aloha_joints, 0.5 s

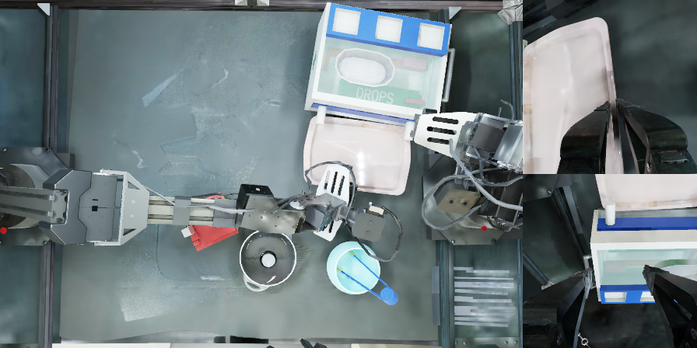R joints -21 -36 38 -15 85 -99, 121 -317 217, 27 -5 -96, 16 99 0, 49. L joints -3 48 -28 29 30 -6, 14 -214 54, 20 -67 -72, -91 15 -39, 3. Camera 1 -1 861, 6 -3 -100, 0 -100 3
[-0.057, 0.836, -0.485, 0.506, 0.530, -0.111, 0.06, -0.358, -0.637, 0.661, -0.263, 1.486, -1.732, 0.86]

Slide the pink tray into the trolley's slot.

[-0.033, 0.814, -0.442, 0.516, 0.490, -0.047, 0.00, -0.358, -0.637, 0.661, -0.263, 1.486, -1.732, 0.87]
